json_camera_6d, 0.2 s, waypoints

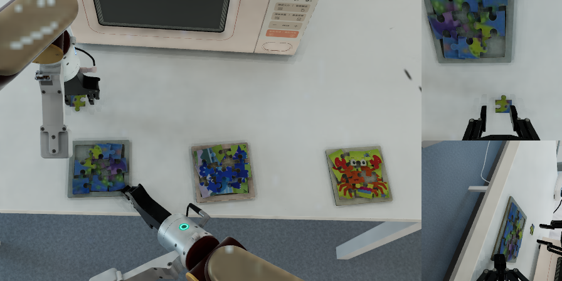R -149 91 897, -62 -35 70, -30 -72 -62, 0. L -243 -78 930, -5 28 96, -100 2 -6, 37. Camera 892, 8 -36 -93
{"right": {"position": [-0.149, 0.091, 0.897], "rotation": [-0.724, 0.596, -0.346, -0.298, -0.723, -0.623], "gripper": 0.000}, "left": {"position": [-0.243, -0.078, 0.930], "rotation": [0.032, 0.958, -0.283, -0.998, 0.016, -0.058], "gripper": 0.037}}

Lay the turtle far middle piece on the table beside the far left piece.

{"right": {"position": [-0.149, 0.091, 0.897], "rotation": [-0.725, 0.596, -0.346, -0.298, -0.723, -0.624], "gripper": 0.000}, "left": {"position": [-0.218, -0.037, 0.914], "rotation": [-0.032, 0.943, -0.331, -0.999, -0.035, -0.003], "gripper": 0.036}}
